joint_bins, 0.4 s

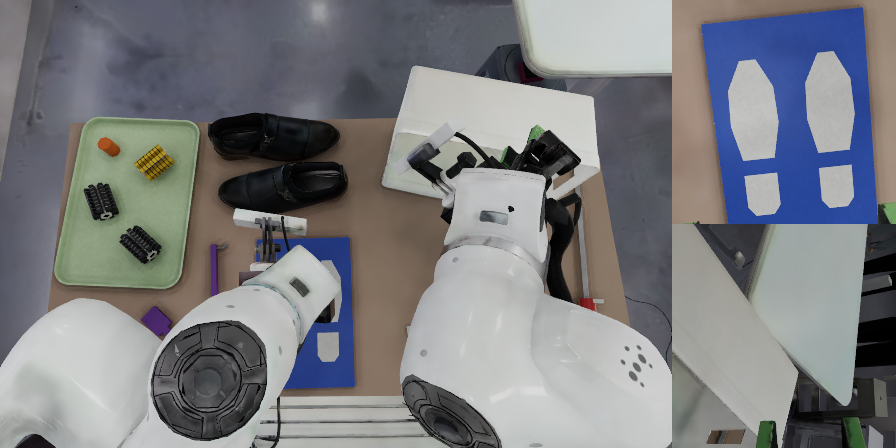R joints 6 -29 27 -132 -55 126 20, 500 -225 401, 76 -45 -46, 24 -46 85, 36. L joints -15 -26 -30 -132 -4 118 -40, 334 78 252, 17 0 -98, 0 -100 0, 82. Camera 305 3 847, 23 -1 -97, -2 -100 0

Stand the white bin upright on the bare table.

116 131 138 105 85 147 155 111 128 128 128 129 129 128 128 254
